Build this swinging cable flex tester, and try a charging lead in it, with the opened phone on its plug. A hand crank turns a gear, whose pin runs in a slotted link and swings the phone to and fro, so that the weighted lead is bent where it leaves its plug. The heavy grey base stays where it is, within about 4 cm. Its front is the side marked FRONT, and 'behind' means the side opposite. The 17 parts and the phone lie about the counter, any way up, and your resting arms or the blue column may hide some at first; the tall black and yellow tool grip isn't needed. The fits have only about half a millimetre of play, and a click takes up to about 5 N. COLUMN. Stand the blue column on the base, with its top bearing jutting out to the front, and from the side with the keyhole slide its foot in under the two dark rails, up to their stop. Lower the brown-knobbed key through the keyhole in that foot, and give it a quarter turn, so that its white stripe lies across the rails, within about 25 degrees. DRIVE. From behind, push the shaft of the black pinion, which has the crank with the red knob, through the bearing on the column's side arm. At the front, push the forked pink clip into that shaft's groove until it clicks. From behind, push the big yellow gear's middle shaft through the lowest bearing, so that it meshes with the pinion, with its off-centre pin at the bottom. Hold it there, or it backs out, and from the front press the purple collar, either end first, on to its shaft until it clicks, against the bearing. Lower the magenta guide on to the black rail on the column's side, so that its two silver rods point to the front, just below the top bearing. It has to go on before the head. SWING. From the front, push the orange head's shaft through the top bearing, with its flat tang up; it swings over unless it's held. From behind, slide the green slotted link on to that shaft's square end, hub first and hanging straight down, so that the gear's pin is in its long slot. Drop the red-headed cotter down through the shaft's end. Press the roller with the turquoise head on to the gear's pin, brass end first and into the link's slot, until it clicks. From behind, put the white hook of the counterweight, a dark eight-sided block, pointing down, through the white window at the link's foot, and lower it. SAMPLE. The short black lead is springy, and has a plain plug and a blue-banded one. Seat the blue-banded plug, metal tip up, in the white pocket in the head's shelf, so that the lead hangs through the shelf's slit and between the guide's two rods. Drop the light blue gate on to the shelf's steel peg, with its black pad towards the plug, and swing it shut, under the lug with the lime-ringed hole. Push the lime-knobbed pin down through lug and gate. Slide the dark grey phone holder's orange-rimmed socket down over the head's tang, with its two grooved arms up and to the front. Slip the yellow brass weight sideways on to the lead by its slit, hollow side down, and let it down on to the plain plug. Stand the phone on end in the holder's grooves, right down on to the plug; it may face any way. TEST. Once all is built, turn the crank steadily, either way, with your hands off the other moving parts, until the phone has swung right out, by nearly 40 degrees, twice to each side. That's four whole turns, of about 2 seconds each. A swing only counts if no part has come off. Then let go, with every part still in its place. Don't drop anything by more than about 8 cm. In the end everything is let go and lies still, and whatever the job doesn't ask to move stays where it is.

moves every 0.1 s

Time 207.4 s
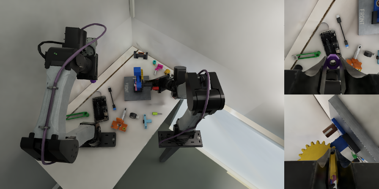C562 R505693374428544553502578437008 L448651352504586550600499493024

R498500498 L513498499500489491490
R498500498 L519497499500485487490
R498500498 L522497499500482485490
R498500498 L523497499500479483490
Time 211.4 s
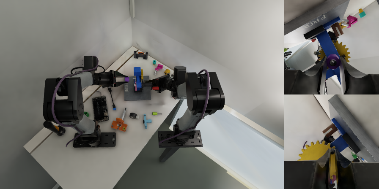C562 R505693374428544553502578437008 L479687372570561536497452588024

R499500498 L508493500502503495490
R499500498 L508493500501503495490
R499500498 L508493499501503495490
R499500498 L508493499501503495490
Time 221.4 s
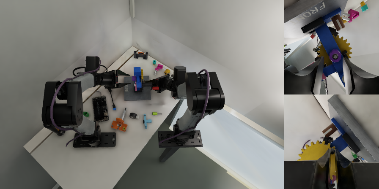C562 R505693374428544553502578437008 L483685370572560535497452588036

R491499496500496500493 L490488497
R491499496500496500493 L490486498
R491499496500496500493 L491485499
R491499496500496500493 L493486500
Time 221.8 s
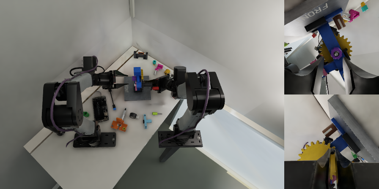C562 R505693374428544553502578437008 L480684369572560535497452588036

R491499496500496500493 L496488500
R491499496500496500493 L497488500
R491499496500496500493 L498489501
R491499496500496500493 L498488502
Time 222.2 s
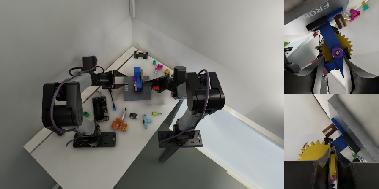C562 R505693374428544553502578437008 L480684368573560534498452588036

R491499496500496500493 L497488502
R491499496500496500493 L498490502
R491499496500496500493 L499495500
R491499496500496500493
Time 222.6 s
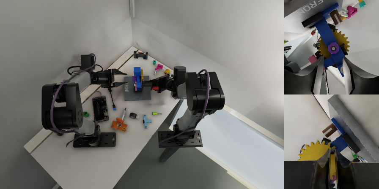C562 R505693374428544553502578437008 L479681369573559535498451587036

R491499496500496500493
R491499496500496500493
R491499496500496500493
R491499496500496500493
R497500498500499500493
R502501501500501500493
R502501501500501500514
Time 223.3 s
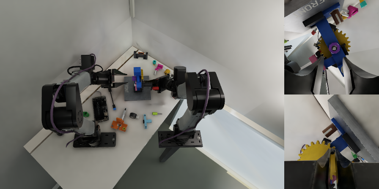C562 R505693373427544553502578437008 L479681369573559535498451587036

R501501501500500500508
R502501501500501499506
R509504508500506497500
R509505508500506496500
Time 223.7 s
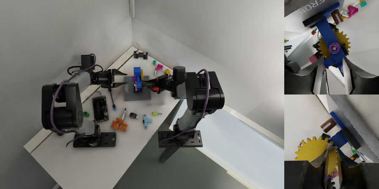C562 R503692371424542549503578437016 L479681369573559535498451587036

R509505508500506496500
R509504508500506496500
R516502504500506496500
R521500500500505496500
R519499499500504497500
R516496495501502498500
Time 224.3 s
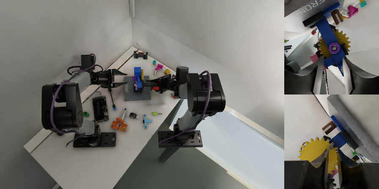C562 R507693372426544552502578437016 L479681369573559535498451587036

R513495493
R514495492
R513495493
R511496493
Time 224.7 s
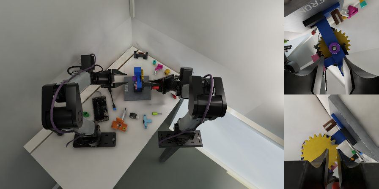C562 R511691371426543552502578437016 L479681369573559535498451587036

R510497494
R510496494
R510495495
R508495497
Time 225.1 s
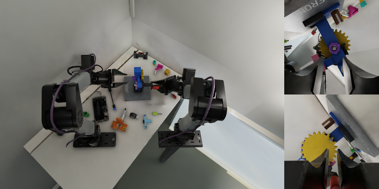C562 R513691369426544551502577437016 L479681369573559535498451587036

R505495499
R503496500
R504495502
R504495502
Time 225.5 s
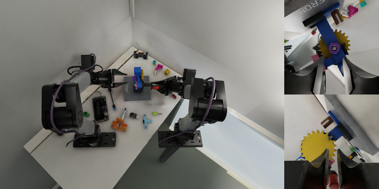C562 R513691368426544551502577436016 L479681369573559535498451587036

R504495502
R503495503
R503497503
R502498503
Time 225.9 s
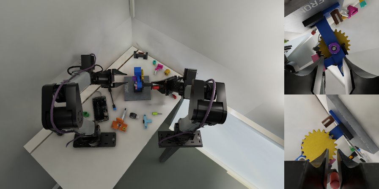C562 R514690368426544551502577437016 L479681369573559535498451587036

R502498503
R501498503
R501499502
hold
